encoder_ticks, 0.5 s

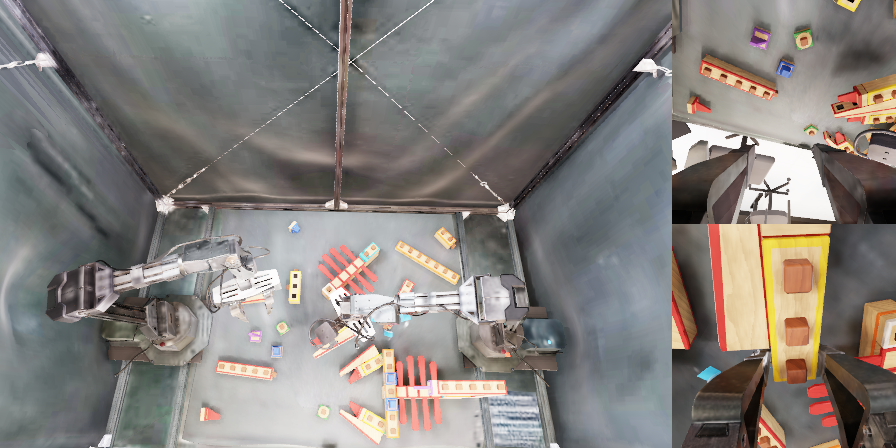R joints -2 17 8 -4 62 -37, 30 -43 80, 7 4 -100, 79 60 8, 30. L joints 17 -18 16 -20 89 -96, -4 193 263, -33 -13 -93, 35 -94 1, 46. Camera -220 17 1235, 43 -1 -90, 2 -100 2
2028,2239,2137,2001,2749,1622,30,2238,1842,2229,1817,3066,959,46

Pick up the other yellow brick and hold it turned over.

2010,2283,2105,2010,2783,1530,0,2244,1856,2239,1824,3070,959,48
